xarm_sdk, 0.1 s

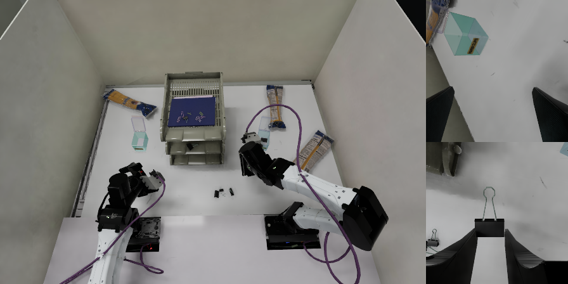R 222 -139 102, 64 20 -74, 24 -97 -6, 29. L 208 293 89, 86 -22 -46, -51 -42 -75, 85. Camera -169 -6 968, 50 0 -86, -2 -100 -1
right.set_servo_cartesian([221.5, -139.1, 101.6, -175.2, -42.2, 10.5])
right.set_gripper_position(286)
left.set_servo_cartesian([208.2, 293.5, 88.8, -121.7, -28.0, -88.0])
left.set_gripper_position(850)

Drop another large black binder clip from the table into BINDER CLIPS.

right.set_servo_cartesian([284.5, -188.1, 119.1, -178.9, -39.7, 1.0])
right.set_gripper_position(0)
left.set_servo_cartesian([208.3, 293.4, 89.0, -121.7, -28.0, -88.0])
